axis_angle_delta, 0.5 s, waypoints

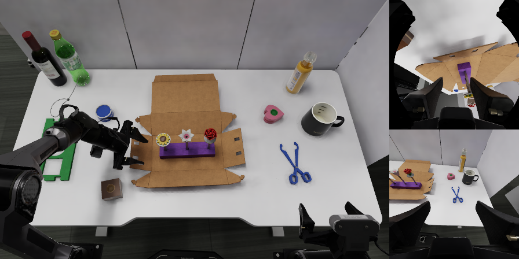R 115 -315 220, 86 1 -51, 4 -100 5, 99. L 303 156 90, 4 -60 -80, 98 -12 14, 62. Camera -7 -13 853, 45 1 -89, 2 -100 0

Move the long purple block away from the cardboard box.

left position: 3.1 -3.3 -2.7; rotation: -0.41 0.56 0.72 14.4; gripper: 6.2
